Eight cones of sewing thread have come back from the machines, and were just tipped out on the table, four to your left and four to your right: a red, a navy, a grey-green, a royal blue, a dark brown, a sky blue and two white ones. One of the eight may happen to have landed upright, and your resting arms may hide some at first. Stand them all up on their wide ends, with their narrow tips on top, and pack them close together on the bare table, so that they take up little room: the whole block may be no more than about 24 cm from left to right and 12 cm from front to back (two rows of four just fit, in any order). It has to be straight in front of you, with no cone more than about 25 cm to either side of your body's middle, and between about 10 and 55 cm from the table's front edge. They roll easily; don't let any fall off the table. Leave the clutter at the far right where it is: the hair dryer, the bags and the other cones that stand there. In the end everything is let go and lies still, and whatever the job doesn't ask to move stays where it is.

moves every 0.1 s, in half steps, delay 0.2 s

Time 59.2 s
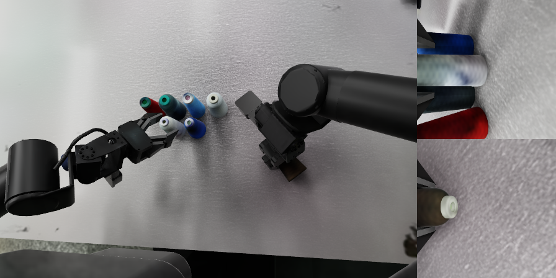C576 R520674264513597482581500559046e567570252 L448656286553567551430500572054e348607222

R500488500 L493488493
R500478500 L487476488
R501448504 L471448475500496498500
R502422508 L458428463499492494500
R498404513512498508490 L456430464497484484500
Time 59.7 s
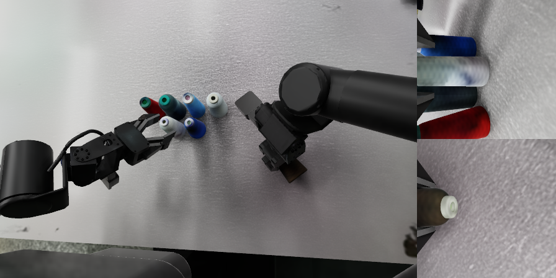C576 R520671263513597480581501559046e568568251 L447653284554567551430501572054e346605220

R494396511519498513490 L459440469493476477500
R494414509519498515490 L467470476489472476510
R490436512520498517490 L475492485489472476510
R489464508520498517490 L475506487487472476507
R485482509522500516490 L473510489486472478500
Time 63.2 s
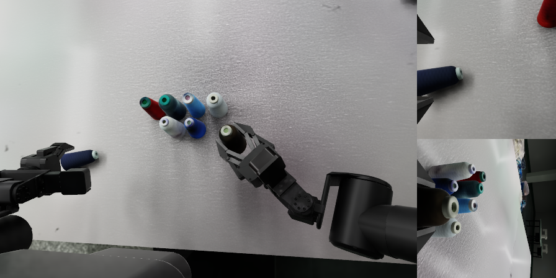C576 R486645277435532569573502568046e577570227 L387649263487594531500531405063e351596176

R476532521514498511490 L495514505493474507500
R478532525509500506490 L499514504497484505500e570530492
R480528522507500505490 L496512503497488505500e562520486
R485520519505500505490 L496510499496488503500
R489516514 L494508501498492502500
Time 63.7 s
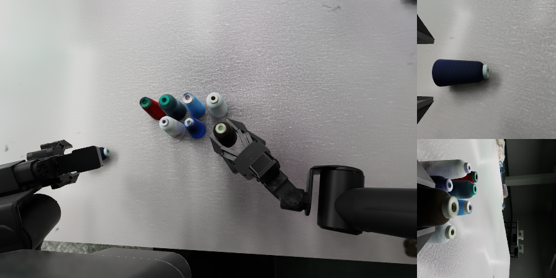C576 R481651281432517571572501569046e569583235 L386651263474595520519525405063e369608177

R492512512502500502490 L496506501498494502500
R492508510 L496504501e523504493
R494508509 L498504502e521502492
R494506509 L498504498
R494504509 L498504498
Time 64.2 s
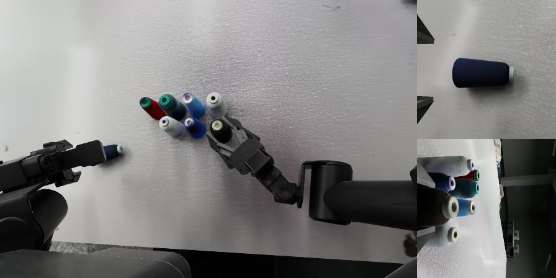C576 R479655283431514571572501570046e565588237 L385653264472594517524524406063e376610176

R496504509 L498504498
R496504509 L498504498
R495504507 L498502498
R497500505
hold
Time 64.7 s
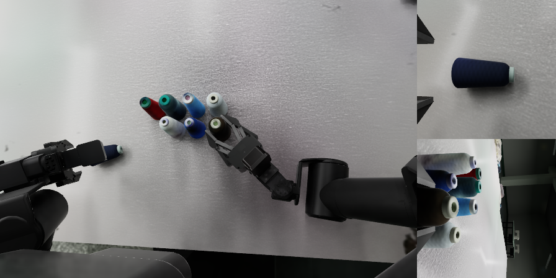C576 R478656285431514571572501569046e563590238 L385653264472594517524524406063e377610176

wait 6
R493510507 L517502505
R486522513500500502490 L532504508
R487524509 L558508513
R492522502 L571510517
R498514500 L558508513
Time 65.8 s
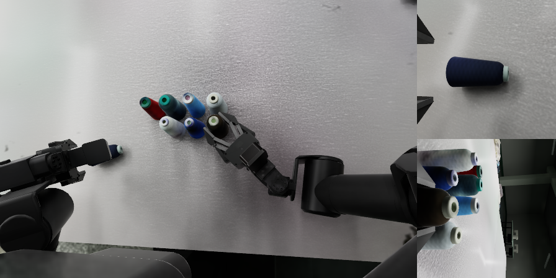C576 R476659287431513571572501569046e561592239 L388654264471594517525524406063e380612177

R498510500 L548522517
R498508500 L547536519
R498506498 L538528515
L512530510e492508520
L494536511e473508520
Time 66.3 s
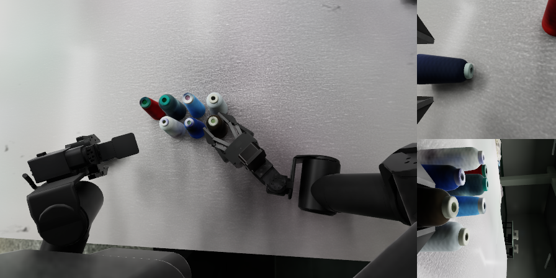C576 R475662288431513571572501569046e559594240 L401659268471594516525524406063e391616181

L490536510
L495524507
L495520505
L493518505e477504517
L493516505e473504520
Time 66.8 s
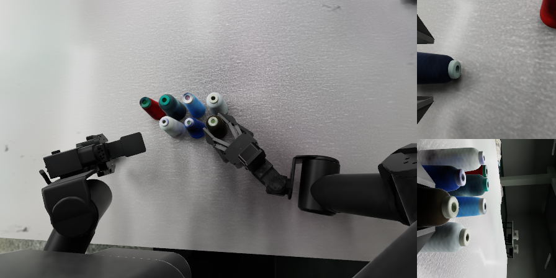C576 R475662288431513571572501569046e558595240 L401667269472595516525524406063e388617184

L497512507
L501510506
L501508504
L499508504
L499508504e484502513
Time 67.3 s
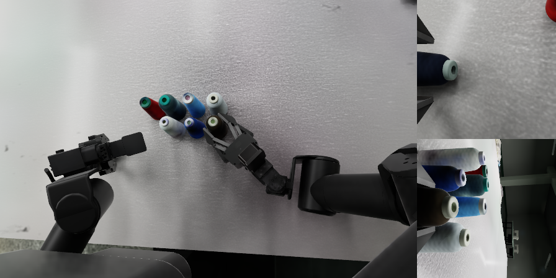C576 R475662287431513571572501569046e558595240 L399671270472594516525524406063e385617186

L496506503e480502514
R500502500500500500518 L501504504500502502460
R500502500500500500518 L502502502500500502460
R500502500500500500516 L502500502500500500460
R500502500500500500505 L502500502500500498460
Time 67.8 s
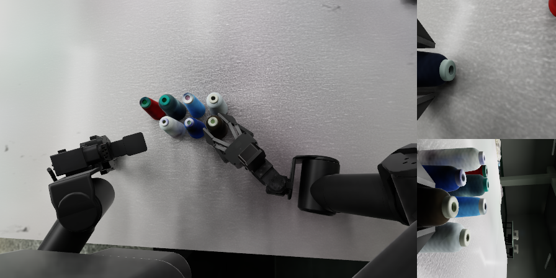C576 R475662287431513571572502569052e558595240 L399672270471594516525524406048e383618188

L502500502500500500460
L500500502502500500460
hold
hold
hold
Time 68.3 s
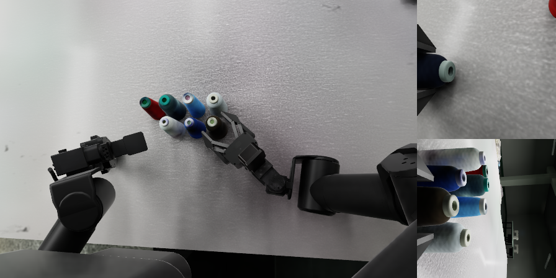C576 R475662287431513571572502569062e558595240 L399673271471594517525524406043e383618188

hold
R507488495 L500488500
R512476487 L500476500
R532446475 L500448502
R544420465 L500426502504500501490
R557410468 L502406508515502495490
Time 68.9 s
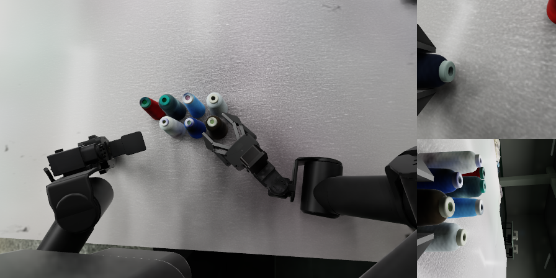C576 R477658285431513571572502570062e562591238 L399669270471594516525524406043e382617188

R558410476 L505400505524502487490
R559422488500502500540 L509418504522504477490e488480460
R559434499500502500540 L513440504518506470490e482478461
R556442505500500500533 L511468504516502466490
R555444510502500500514 L509486506512502469490
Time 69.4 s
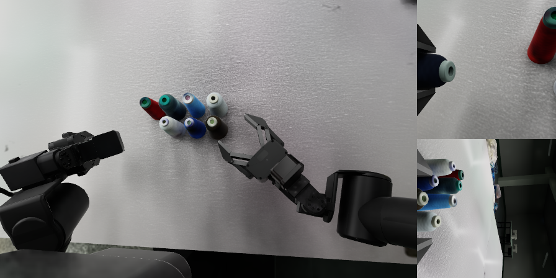C576 R490638279431513571572502570083e576573229 L401648272484594530526534409043e379615183

R536462507 L505496503507502482490
R530470506 L507498505508502480490
R531468504 L518500507510502469490
R529472504 L516498507509502465490
R519480502 L516498509508502466490
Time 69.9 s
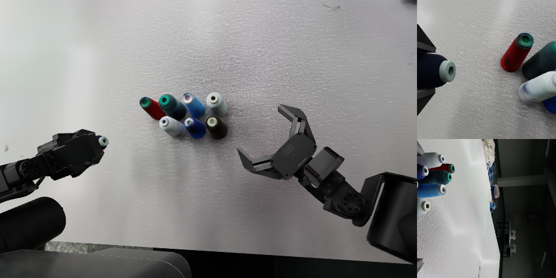C576 R501628280430513571571502570106e581562220 L406646273509592539532534412043e371610178

R507490503 L512498510508502468490
R503496504 L512500510508502468490
L510500510508500468490
L508502511508498466490
L508504511506498466490
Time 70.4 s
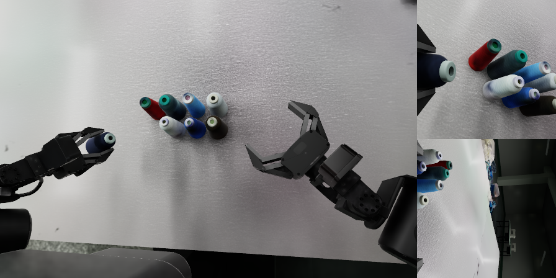C576 R504625280431513571572502570106e582558216 L413645275540580544540528413043e364602172

L508506511506498468490
L511506512506498466490
L512506510505500464490
L511504512506498466490e491502508
L511504512506498466490e484504513
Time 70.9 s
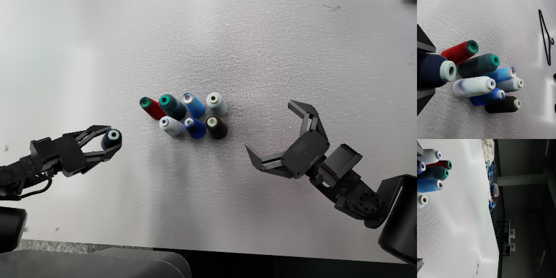C576 R504625281431512571572502570106e582558216 L418645277564561547547518413043e369601167

L510506508506500466490
L508504509505500464490
L515512513505498464490
L520522518505498464490e499528537
L528532519503500473490e494528544
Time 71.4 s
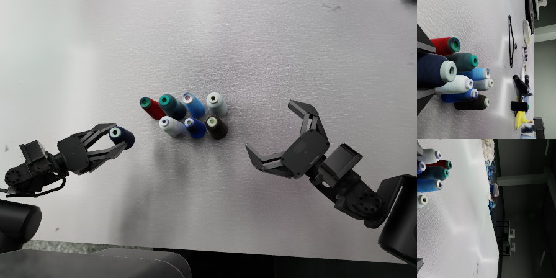C576 R504625281431512571572502570106e582558216 L422646279580534550551507414043e369603170

L526534519501500485490
L526526517502500487490
L520518517502500489490
L515516513502500491490e491512526
L512510510503498493490e484506522
